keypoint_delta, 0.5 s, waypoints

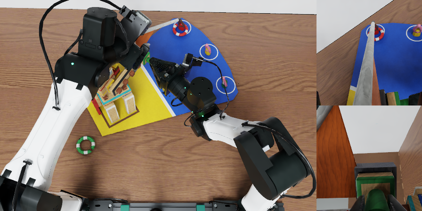R 7 694 398, -70 0 72, -1 100 0, 18. L -41 595 413, 42 57 70, 78 17 -60, 71. Camera 893, 3 93 36, 100 -3 0

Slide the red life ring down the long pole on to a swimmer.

R500500500500505500500496500 L468450448502498502495494506
